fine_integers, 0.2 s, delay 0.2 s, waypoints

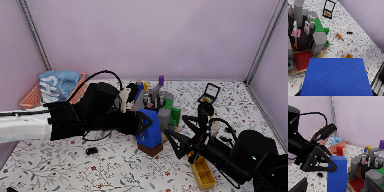R 170 -71 280, 69 72 3, 72 -68 -11, 79. L 241 29 222, 47 -72 -52, -60 -69 41, 71. Camera -171 12 679, 76 2 -65, 2 -100 0
17046,-7134,28033,-17229,-6256,-16887,7930,24141,2890,22181,22039,-5577,9422,7120

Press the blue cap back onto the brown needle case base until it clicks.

17035,-7519,20405,-19618,-8162,-15976,7958,30284,12346,23496,23014,-2253,13207,3040
